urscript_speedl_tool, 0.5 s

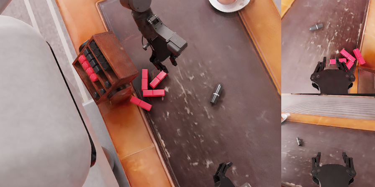R 267 967 -36, 68 57 47, 56 2 -83, 72. L 92 1046 307, 42 75 -51, -74 -5 -67, 31. Camera 1124, 0 98 20, 100 0 0

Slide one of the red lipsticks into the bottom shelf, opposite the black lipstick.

speedl(in_tool([0.000, 0.000, 0.000, 0.00, 0.00, 0.00]), a=5) # right
rq_move(0) # right
speedl(in_tool([-0.079, 0.099, -0.009, -0.68, -0.17, 1.00]), a=5) # left
rq_move(145) # left
